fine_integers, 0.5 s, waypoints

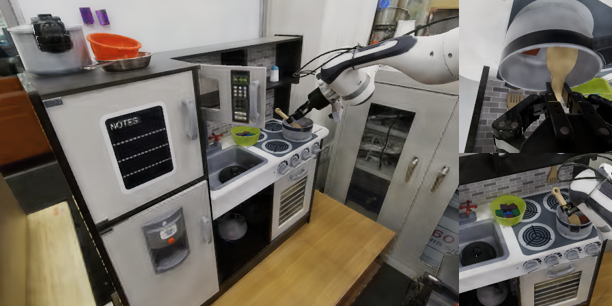R 783 -368 72, 67 26 -70, -35 94 1, 19. Camera 234 444 468, 66 -57 -50, -67 -74 -4
78319,-36757,7181,-4161,23126,1838,1885

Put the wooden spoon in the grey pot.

78391,-36838,6518,-4165,23124,1812,2
